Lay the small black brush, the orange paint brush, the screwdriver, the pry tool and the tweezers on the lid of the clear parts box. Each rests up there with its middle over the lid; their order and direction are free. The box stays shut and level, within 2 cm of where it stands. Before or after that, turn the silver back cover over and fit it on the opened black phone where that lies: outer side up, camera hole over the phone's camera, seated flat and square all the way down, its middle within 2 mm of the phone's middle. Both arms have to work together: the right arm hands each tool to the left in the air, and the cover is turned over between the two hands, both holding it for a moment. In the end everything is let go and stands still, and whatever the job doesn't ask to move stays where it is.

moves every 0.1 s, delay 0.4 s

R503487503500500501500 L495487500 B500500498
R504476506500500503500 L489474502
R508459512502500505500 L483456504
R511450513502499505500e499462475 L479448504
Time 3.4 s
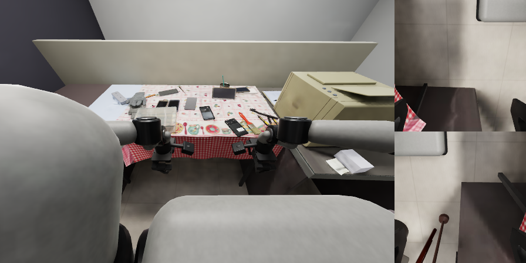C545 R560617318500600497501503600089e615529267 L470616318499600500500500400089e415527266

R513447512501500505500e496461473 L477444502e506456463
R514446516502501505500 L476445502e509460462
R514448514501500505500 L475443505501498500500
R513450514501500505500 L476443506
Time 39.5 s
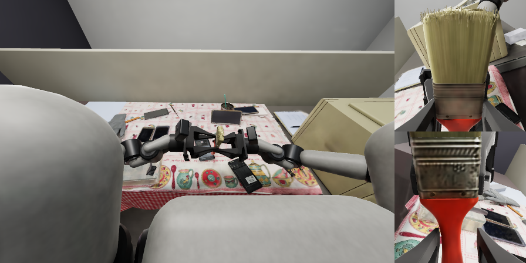C545 R514584322400500500500466594031e618546270 L516573316600500499499534406038e416529270

R529509503512489488500 L474506501509508513490
R527510503512489488500 L475507500509508513490
R526510502512488487500 L476507501509508514490
R527509503512488487500 L475507501509509514490
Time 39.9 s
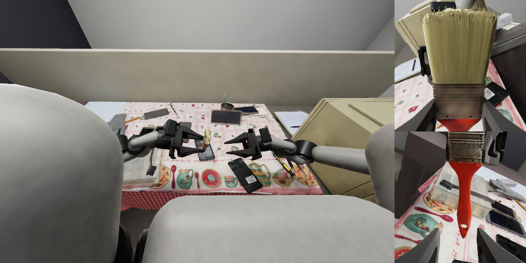C545 R527587322401511490486458590031e619542269 L506575316599511492488540409038e415525267

R526509503512488488500 L475507501510509514490
R526510503512488488500 L475508501509508514490
R526510503512488488500 L475508500509508514490
R526509503512488488500 L475507501509509514490
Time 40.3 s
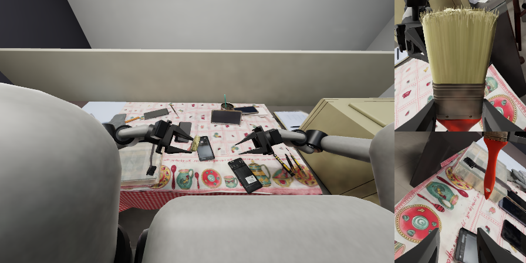C545 R536591323406528480468449580031e619539269 L498578316595528485473546415038e415521264

R526509503512488487500 L475507501509509514490
R526509504512488487500 L475508501509508513490
R527509504512488488500 L474509501509508513490
R527509504512489488500 L473510501509509514490
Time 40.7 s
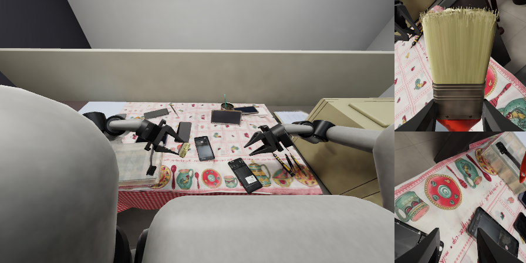C545 R548595324418549470444444562031e619539271 L488582316584550478451549427038e415517263

R527510504512489487500 L474509502509509514490
R528509504512488487500 L475509501509508514490
R528509505511488487500 L474510501509508514490
R527509504511489487500 L475510501509508514490
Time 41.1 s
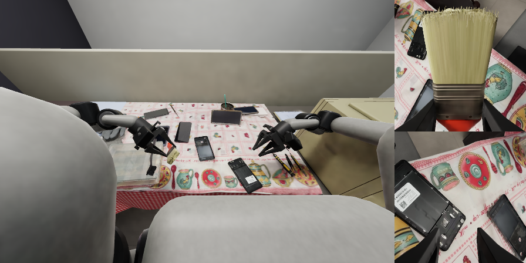C545 R558599325433567468427447542031e618538273 L478586316570567476435547441038e416515262

R527509504512489488500 L476510502509508513490
R526508503512488488500 L478510501509509512490
R527511501510489488500 L478510501509509512490
R526510501510489489500 L478511501508509513490
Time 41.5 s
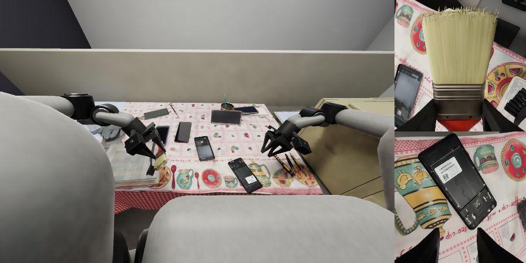C545 R569603326451582470413456521031e618538273 L468591317552583477419538455038e416513261

R527510501510489489500 L477511501508508513490
R527511500510489488500 L478512502509508512490
R526512499510489488500 L478513502509508512490
R523514498508490490500 L480512501508507511490
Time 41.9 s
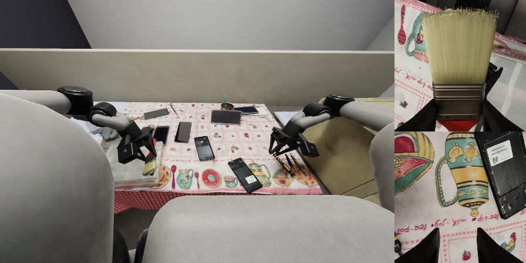C545 R579606329471594480404470499031e620539272 L458596317532593483408526470038e416512259

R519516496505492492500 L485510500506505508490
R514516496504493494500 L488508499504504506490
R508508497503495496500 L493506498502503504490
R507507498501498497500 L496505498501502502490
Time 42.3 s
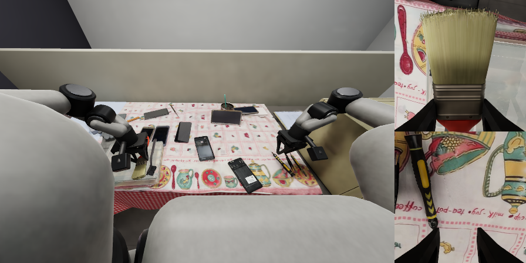C545 R590608331490599493403489480031e622543269 L449601318513599492402511484038e416511257

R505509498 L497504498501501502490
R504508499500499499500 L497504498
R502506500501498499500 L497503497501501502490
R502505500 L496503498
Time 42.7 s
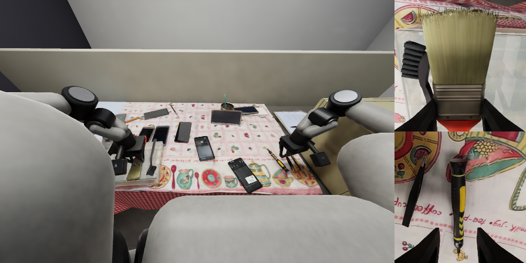C545 R594613331497600499404497472031e622548266 L445604319505600497401504489038e416511256

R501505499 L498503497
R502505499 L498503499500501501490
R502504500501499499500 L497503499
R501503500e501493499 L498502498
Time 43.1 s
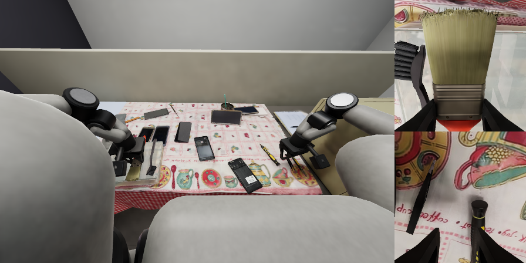C545 R596616331500600499404500471031e622549265 L444605319502600499400502491038e415511256

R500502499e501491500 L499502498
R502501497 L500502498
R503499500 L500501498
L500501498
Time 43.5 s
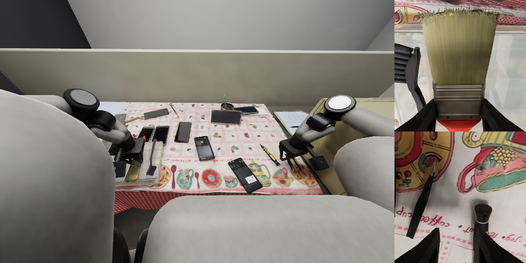C545 R596618331500600500404500470031e622551265 L443605319501600499400500491038e415511256

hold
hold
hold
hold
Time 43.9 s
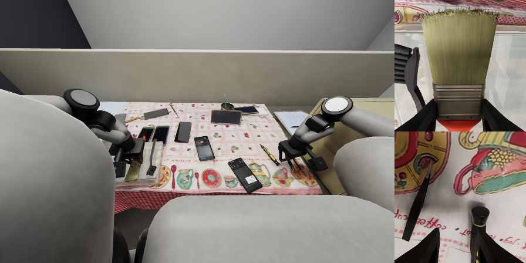C545 R596619330500600500405500470031e623549265 L443606318501600499400500492038e415511256

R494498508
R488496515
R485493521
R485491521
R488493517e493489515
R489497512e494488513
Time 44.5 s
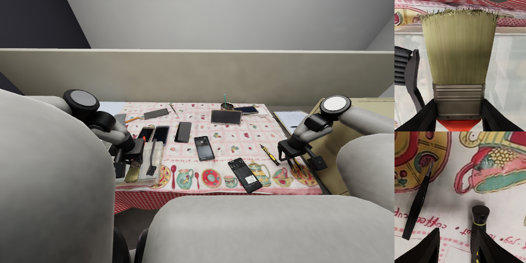C545 R595619331501600499405500470031e622548267 L443606318501600499400501492038e415511256

R492496511
R494496509
R495502503
R496506501
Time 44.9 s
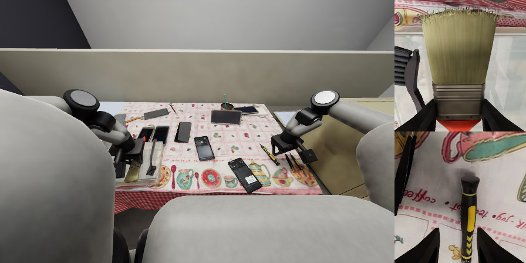C545 R590617337501600499405501470031e619546273 L443606318501600499400501492038e415511256

R497508501
R498508501e498495504
R498507501e498492504
R497504502
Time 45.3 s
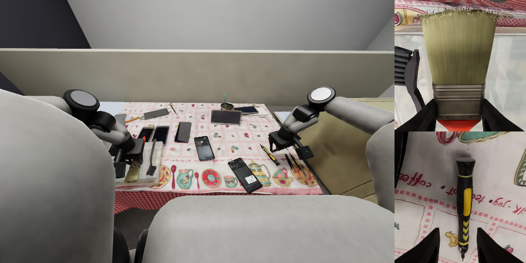C545 R589616340500600501405500470031e618544275 L443606318501600499400501492038e415511256

R498499506
R497501502
R498501501
hold
